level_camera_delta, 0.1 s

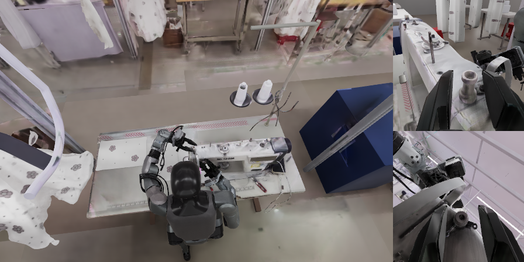R 26 953 401, -62 -60 50, 73 -68 8, 31. L -23 924 463, 91 5 -40, -40 -2 -92, 29. Camera 1169, -1 85 52, 100 1 0

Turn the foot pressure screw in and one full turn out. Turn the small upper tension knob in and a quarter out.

R498500498500500499501 L499498500501499499501
